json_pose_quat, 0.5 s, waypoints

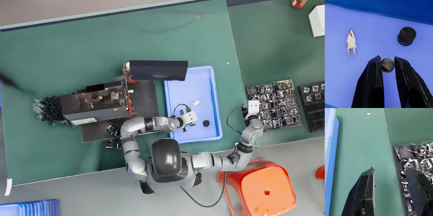R 240 -408 149, 76 -6 -65, -8 -100 0, 35. L 223 -144 89, 21 -68 -70, -97 -24 -6, 14. Camera -73 42 2013, 19 -3 -98, -14 -99 0
{"right": {"position": [0.240, -0.408, 0.149], "rotation": [0.017, 0.906, -0.038, 0.421], "gripper": 0.035}, "left": {"position": [0.223, -0.144, 0.089], "rotation": [0.215, 0.718, -0.579, 0.321], "gripper": 0.014}}

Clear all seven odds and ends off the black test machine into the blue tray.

{"right": {"gripper": 0.036}, "left": {"position": [0.245, -0.174, 0.036], "rotation": [0.212, 0.747, -0.562, 0.285], "gripper": 0.000}}
